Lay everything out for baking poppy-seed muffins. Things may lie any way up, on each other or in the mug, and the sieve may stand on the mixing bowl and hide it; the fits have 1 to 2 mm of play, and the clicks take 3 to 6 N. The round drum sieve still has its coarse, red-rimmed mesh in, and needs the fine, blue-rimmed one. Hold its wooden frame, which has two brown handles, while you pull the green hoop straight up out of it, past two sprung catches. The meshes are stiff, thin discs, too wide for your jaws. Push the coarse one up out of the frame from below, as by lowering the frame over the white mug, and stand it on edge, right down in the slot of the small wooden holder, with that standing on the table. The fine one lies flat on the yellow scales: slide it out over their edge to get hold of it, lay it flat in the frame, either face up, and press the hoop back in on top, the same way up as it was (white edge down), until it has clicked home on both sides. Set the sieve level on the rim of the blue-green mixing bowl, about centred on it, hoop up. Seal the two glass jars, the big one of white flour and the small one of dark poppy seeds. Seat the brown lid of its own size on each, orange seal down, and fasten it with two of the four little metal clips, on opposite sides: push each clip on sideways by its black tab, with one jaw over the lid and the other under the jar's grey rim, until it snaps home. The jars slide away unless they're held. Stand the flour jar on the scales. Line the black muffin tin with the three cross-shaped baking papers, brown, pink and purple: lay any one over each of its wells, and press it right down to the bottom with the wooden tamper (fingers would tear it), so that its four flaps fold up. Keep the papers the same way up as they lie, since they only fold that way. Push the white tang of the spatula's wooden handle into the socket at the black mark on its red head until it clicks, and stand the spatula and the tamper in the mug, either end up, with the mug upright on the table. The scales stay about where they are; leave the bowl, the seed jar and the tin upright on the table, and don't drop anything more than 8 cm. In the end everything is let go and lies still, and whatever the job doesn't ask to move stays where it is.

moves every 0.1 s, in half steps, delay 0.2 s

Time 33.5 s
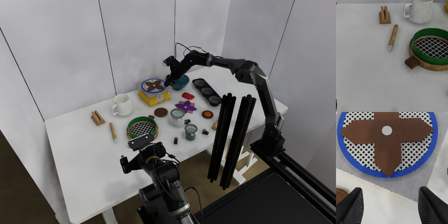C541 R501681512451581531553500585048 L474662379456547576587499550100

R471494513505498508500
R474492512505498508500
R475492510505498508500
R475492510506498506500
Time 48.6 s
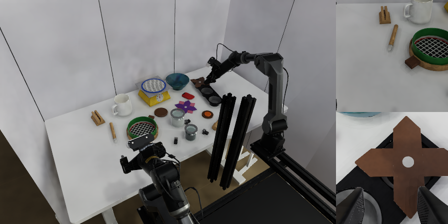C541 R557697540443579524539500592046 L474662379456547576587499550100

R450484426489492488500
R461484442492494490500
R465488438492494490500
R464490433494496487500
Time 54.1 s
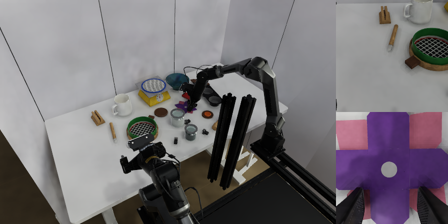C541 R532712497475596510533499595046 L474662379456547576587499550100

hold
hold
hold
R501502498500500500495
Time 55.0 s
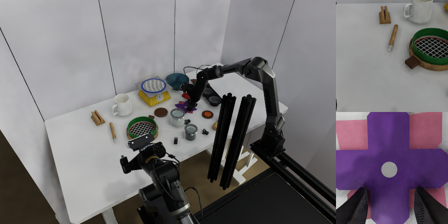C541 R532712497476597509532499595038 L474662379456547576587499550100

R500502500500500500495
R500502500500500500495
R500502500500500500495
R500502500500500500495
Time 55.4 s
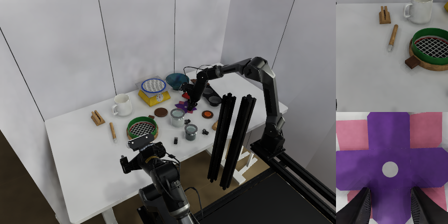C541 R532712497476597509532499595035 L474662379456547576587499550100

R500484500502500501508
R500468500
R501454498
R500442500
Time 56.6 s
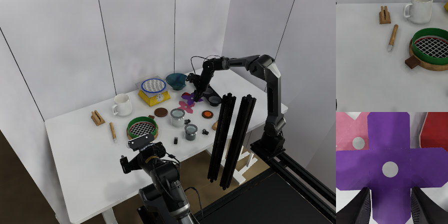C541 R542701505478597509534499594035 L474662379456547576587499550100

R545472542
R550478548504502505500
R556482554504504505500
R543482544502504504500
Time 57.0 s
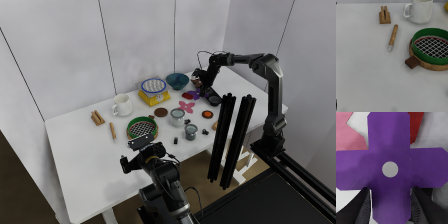C541 R550699513478597509536500593035 L474662379456547576587499550100

R536488537
R529494532
R527502529502502501500
R525502525
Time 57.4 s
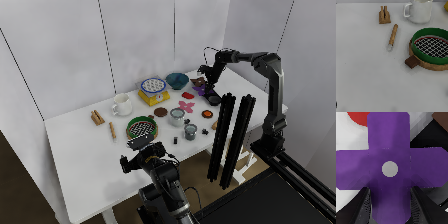C541 R558699520477597510538499593035 L474662379456547576587499550100

R518498521
R513496520
R512496519
R509494520
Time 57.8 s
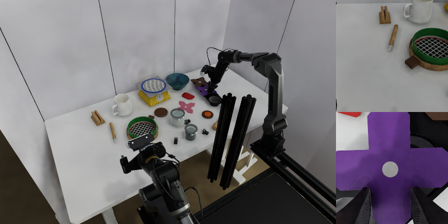C541 R562701523478597510539500592035 L474662379456547576587499550100

R509494520
R509494520504502505500
R507492516504502505500
R501490513505502503500
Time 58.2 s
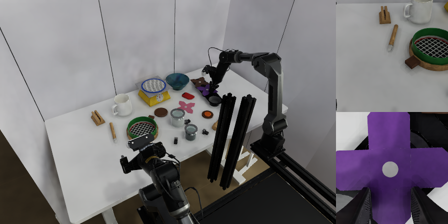C541 R564702525478597509539500592035 L474662379456547576587499550100

R499490509
R497490508
R497490508
R499492506
R499492506
R499492506
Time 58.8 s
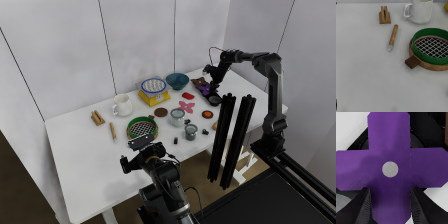C541 R565702526477597510539500592035 L474662379456547576587499550100

R501492503
R499494502
R501494503
R501494503
R499496502
R500496500
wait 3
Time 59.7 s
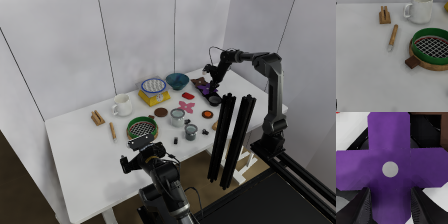C541 R565701527477597511539499592035 L474662379456547576587499550100

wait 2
R497506498499502502500
R495514497
R497516498
R499520494
R500524493
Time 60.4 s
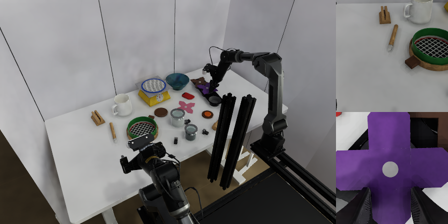C541 R564701528476596513540498592035 L474662379456547576587499550100

R500526493
R500524493
R501522491
R501522491494500499500
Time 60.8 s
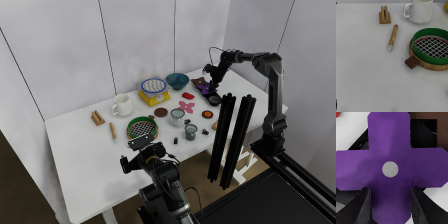C541 R564702528475596514540497591035 L474662379456547576587499550100

R501522491494500499500
R501520491494500499500
R501520491495500497500
R503518492495500497514
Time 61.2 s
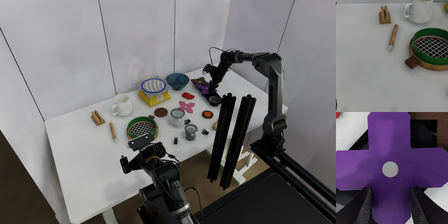C541 R564702528475596513541498591035 L474662379456547576587499550100

R501512494497500498512
R499506497498500499505
hold
hold
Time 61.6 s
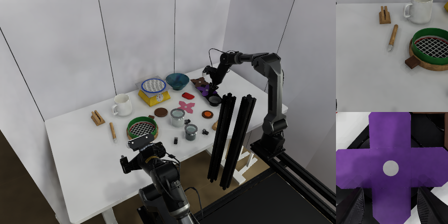C541 R564704527476596511541499591046 L474662379456547576587499550100

hold
R506480499
R510462499
R512446496
R512434496
R489438479503510499500
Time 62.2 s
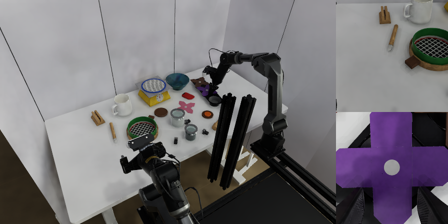C541 R564703527476597511541500591046 L474662379456547576587499550100

R465450462501520498500
R451458450499524497500
R442470442497528498500
R443476441497530498500
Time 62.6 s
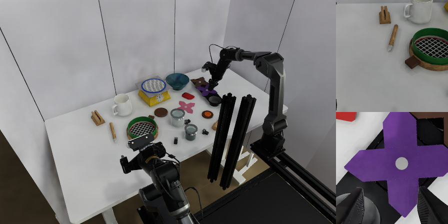C541 R560695522478597512548500588046 L474662379456547576587499550100

R450480448497530498500
R450488448497530498500
R448494447498530496500
R449496449499528497500
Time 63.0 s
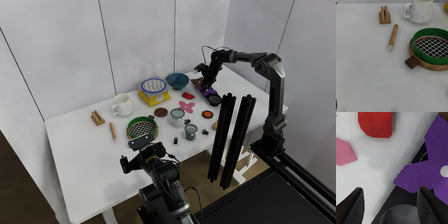C541 R551694513481597512560501580046 L474662379456547576587499550100

R448504451498530496500
R449512454498530496500
R452518456498528496500
R469510471499520497500
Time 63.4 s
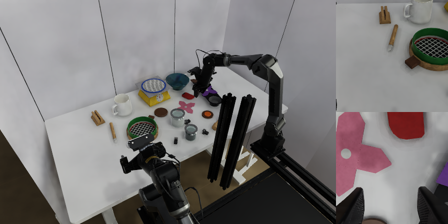C541 R542695504485598514572501569046 L474662379456547576587499550100

R475510480499516497500
R476508482501514498500
R477510483501512498500
R479508485501510498500
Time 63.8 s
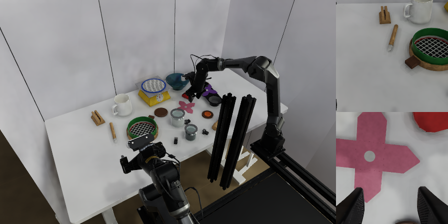C541 R536698498488598514580501561046 L474662379456547576587499550100

R483504489501508498500
R485502493501508498500
R487502494503506499500
R487502494501506498500
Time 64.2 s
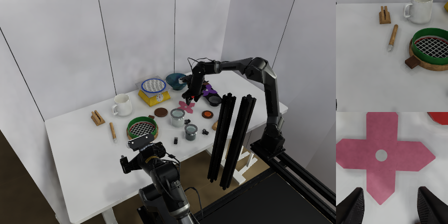C541 R532701495490598514583501556046 L474662379456547576587499550100

R487502494
R490500496503504499500
R496498500
R498496503
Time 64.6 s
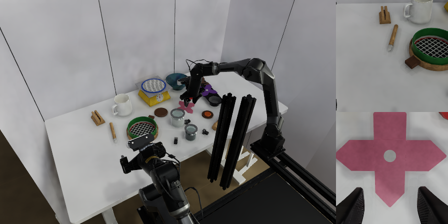C541 R530702493490599514585501553046 L474662379456547576587499550100

R500496504
R500494504
R498494503
R498496503
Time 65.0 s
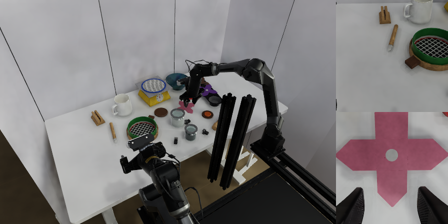C541 R530702493491599514585500552046 L474662379456547576587499550100

R499496502
hold
hold
hold
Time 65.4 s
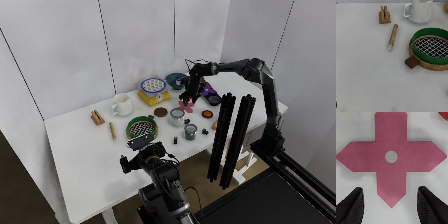C541 R530702493491598516585500552046 L474662379456547576587499550100

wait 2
R500506500
R501512503
R501516503
R502520504498502499500
R501522506
R501522506
R500522504
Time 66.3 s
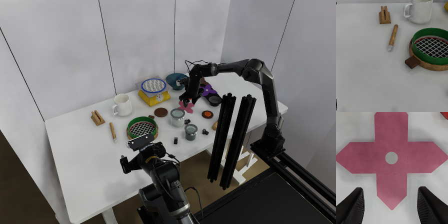C541 R530703493492598515585499552046 L474662379456547576587499550100

R501522506
R501522506
R503522507
R504524505
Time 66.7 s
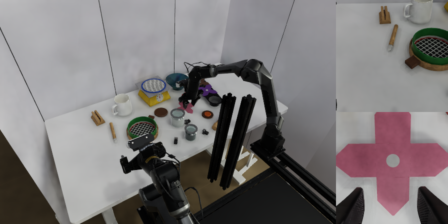C541 R529706493492599515585499552046 L474662379456547576587499550100

R504524505
R504524505
R506524506
R506520506
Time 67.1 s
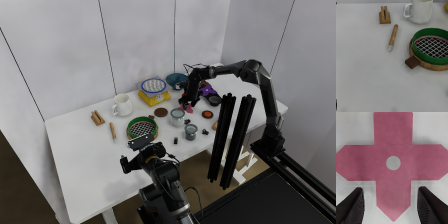C541 R529708494492599515585499552046 L474662379456547576587499550100

R507520504
R508520503
R506518501
R505520503
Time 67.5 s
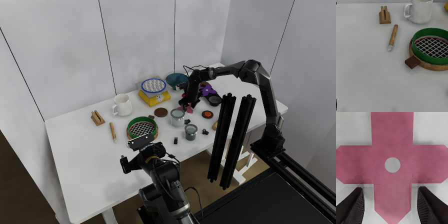C541 R529711494492599515585499552046 L474662379456547576587499550100

R505522503
R506520501
R500500500
R500500500
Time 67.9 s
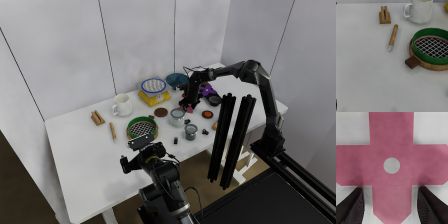C541 R529712494491598515585500552046 L474662379456547576587499550100

hold
hold
hold
hold
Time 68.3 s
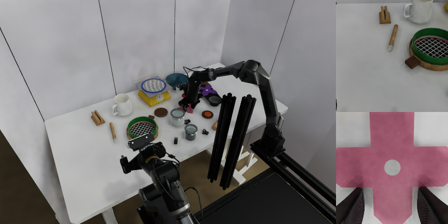C541 R529712494491598516585500552046 L474662379456547576587499550100

R502502501500500500495
R500502500500500500495
R500502500500500500495
R501502498500500500495
R501502498500500500495
R503502499500500500495
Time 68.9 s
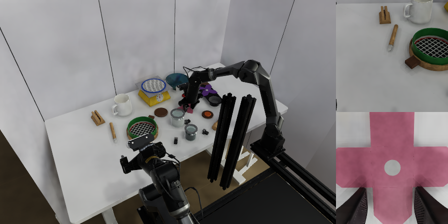C541 R529712494491598516585500552040 L474662379456547576587499550100

R503502499500500500495
R501502498500500500495
R503502499500500500495
R503500499500500500495
